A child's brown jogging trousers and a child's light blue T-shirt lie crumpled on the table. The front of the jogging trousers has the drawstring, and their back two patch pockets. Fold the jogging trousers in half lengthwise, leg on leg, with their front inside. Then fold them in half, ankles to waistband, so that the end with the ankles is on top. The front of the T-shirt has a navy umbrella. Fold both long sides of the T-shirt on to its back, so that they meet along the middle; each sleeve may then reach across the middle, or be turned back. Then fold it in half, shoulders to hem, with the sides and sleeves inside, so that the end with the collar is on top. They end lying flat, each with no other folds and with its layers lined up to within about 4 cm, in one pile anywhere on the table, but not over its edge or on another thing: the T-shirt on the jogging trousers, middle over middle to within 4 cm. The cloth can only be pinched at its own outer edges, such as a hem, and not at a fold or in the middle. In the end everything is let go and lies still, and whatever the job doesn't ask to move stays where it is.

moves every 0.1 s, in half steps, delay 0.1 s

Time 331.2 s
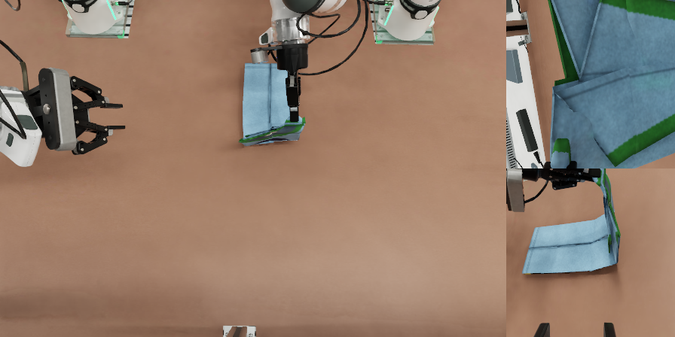C571 R437664335559573535509536407039e372605427 L528707356507555417515582556012e605596453

L508436603485502504490
L510456591489500504490
L511476593493498505490
L511492597495498503490
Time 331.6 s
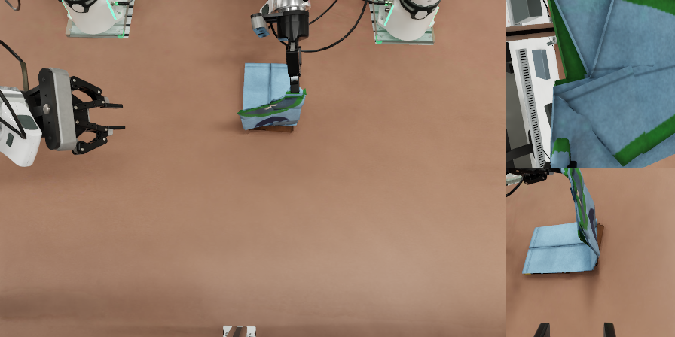C571 R437664335559573535509536407039e372605427 L528698370506547412516586548012e611593461

L509500593
L506520590
L506536588501500504490
L506544576
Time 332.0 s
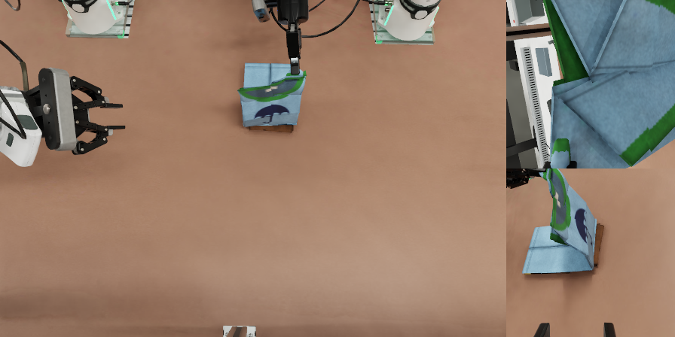C571 R437664335559573535509536407039e372605427 L528698382506545411517588545012e613592465

L505560570
L504572563501500504490
L501576555
L499582559
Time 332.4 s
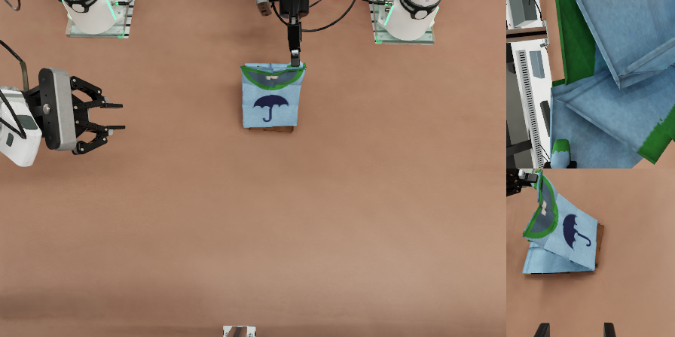C571 R437664335559573535509536407039e372605427 L529705392504545411516588545012e611593466

L494584564
L492574562504500503490
L493576568
L494574572
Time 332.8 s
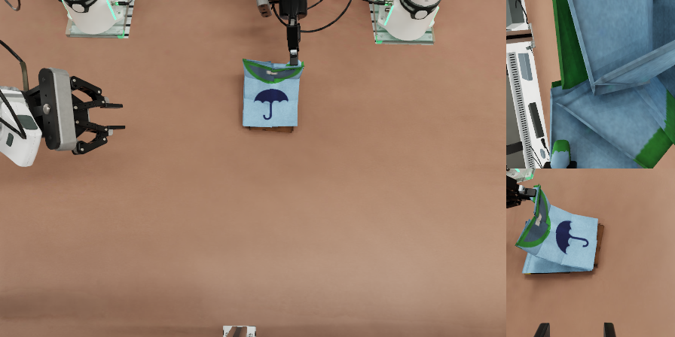C571 R437664335559573535509536407039e372605427 L529715400504545411516588545012e605595465

L497568568
L496570572498494502490
L494572576492490501490
L490568571492488501490
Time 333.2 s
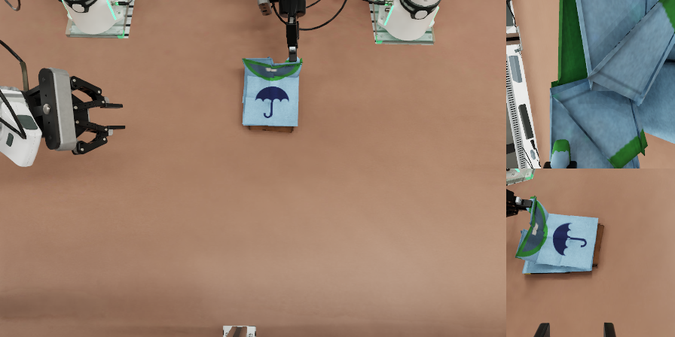C571 R437664335559573535509536407039e372605427 L530724409503544410516588544012e598597465

L485570579493484505490
L485568579497480508490
L486562575499478508490
L487546555499482506490
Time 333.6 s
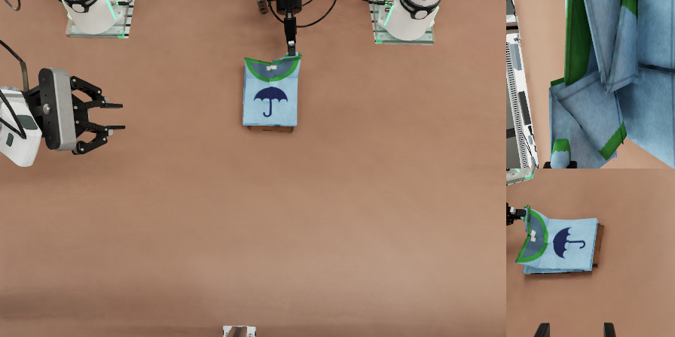C571 R437664335559573535509536407039e372605427 L530732419508540409512590541012e587603466

L489544545503484509490
L492542537505486509490
L495540534506488511490
L497536532507488509490
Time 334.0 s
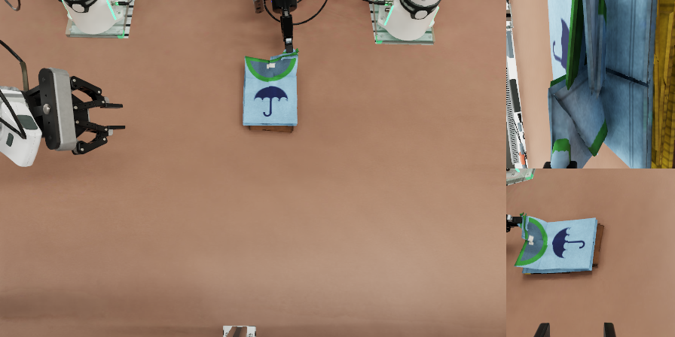C571 R437664335559573535509536407039e372605427 L529737425512541410506591542012e581607466

L497534532507490509490
L495534532507492507490
L493534529507492507490
L493534529507492507490
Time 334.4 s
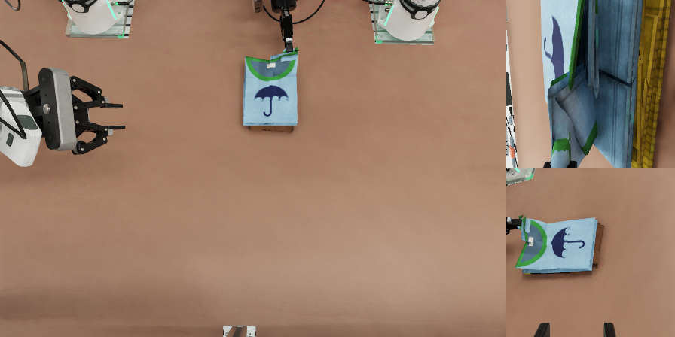C571 R437664335559573535509536407039e372605427 L529739427514543411502590543012e579608466

L495536530507492507490
L496532526507494507490
L496528524505494505490
L495524519505496505490
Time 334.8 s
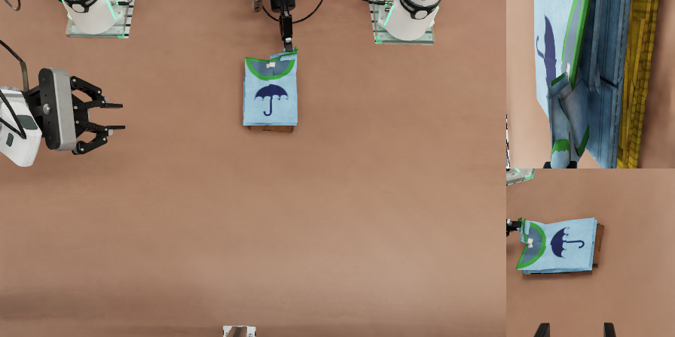C571 R437664335559573535509536407039e372605427 L529741429515544411499590544012e578609467

L495522519506496503490
L495520517506496503490
L495520517504496503490
L496518514
